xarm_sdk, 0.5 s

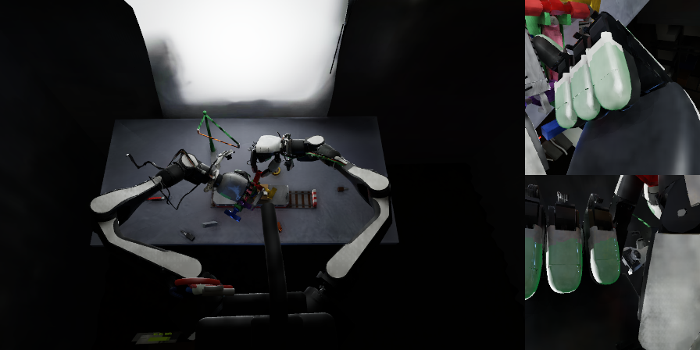R 420 7 145, -74 49 -45, -53 -85 -5, 16, tips 31 87 67, 35 47 74, 15 70 -3, 30 67 -19, 44 66 -31. L 379 82 139, 49 -22 -84, -50 -86 -6, 16, tips 8 -95 84, 7 -52 87, 16 -80 19, 36 -79 13, 54 -79 7. Camera -132 25 1203, 46 -3 -89, -1 -100 2
right.set_servo_cartesian([420.3, 7.1, 144.7, -174.1, 62.8, -26.8])
right.set_gripper_position(140)
right.move_thumb(30.6, 86.6, 66.8)
right.move_index(35.0, 46.8, 73.5)
right.move_middle(14.8, 69.7, -3.2)
right.move_ring(29.8, 66.9, -18.8)
right.move_little(43.9, 66.1, -31.4)
left.set_servo_cartesian([379.2, 81.9, 139.3, -175.7, -32.5, -32.4])
left.set_gripper_position(139)
left.move_thumb(8.3, -94.6, 84.4)
left.move_index(6.9, -52.1, 87.2)
left.move_middle(16.0, -79.5, 19.4)
left.move_ring(36.0, -78.9, 13.2)
left.move_little(54.0, -79.4, 7.2)

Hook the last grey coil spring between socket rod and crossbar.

right.set_servo_cartesian([418.6, 9.5, 146.2, -173.6, 63.2, -26.2])
right.set_gripper_position(0)
left.set_servo_cartesian([376.5, 84.6, 134.7, -180.4, -37.6, -30.2])
left.set_gripper_position(0)
left.move_thumb(8.3, -94.9, 84.4)
left.move_index(6.8, -52.0, 87.3)
left.move_ring(35.9, -78.9, 13.2)
